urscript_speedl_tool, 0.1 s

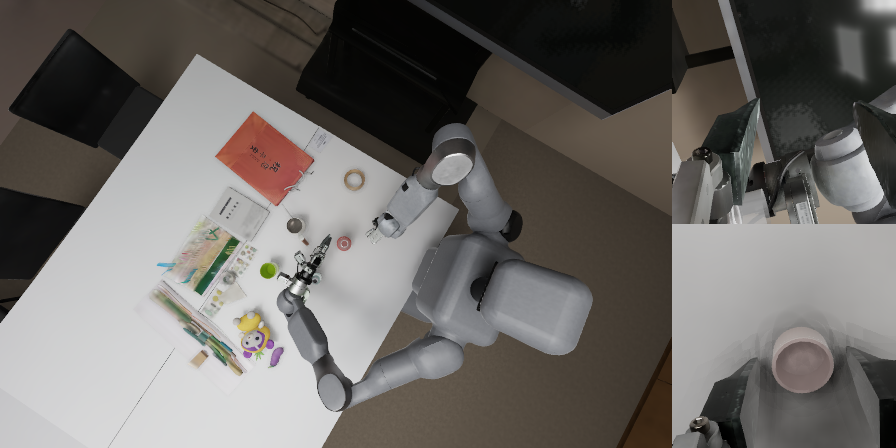R 203 1199 70, 2 100 2, -67 0 75, 47. L -27 965 17, 53 -15 83, 12 -96 -25, 49. Camera 1218, 0 100 7, 100 0 0

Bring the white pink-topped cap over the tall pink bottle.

speedl(in_tool([-0.003, 0.006, -0.005, 0.00, 0.00, 0.00]), a=5) # right
rq_move(118) # right
speedl(in_tool([0.000, 0.000, 0.000, 0.00, 0.00, 0.00]), a=5) # left
rq_move(115) # left
